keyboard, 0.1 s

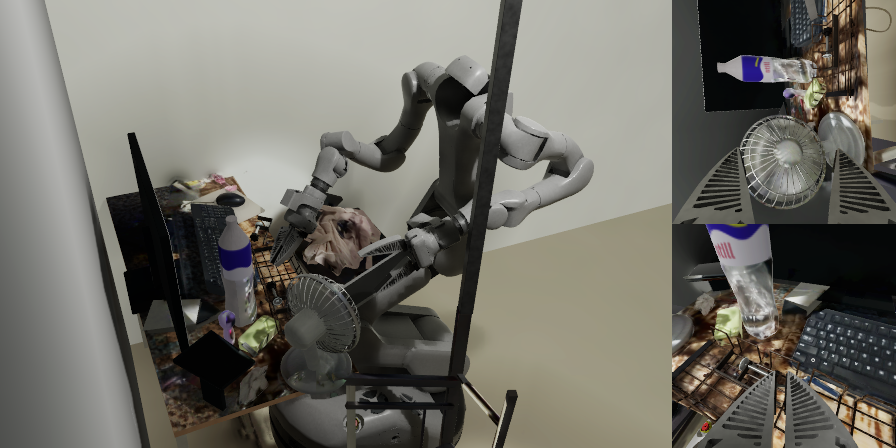R -175 1159 1505, -50 68 -54, -70 5 71, 12. L 86 1012 1269, -89 34 -31, 34 94 7, 119. Camera 1241, 0 56 83, 100 0 0

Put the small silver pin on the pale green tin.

R> a6 r4 s2 x3
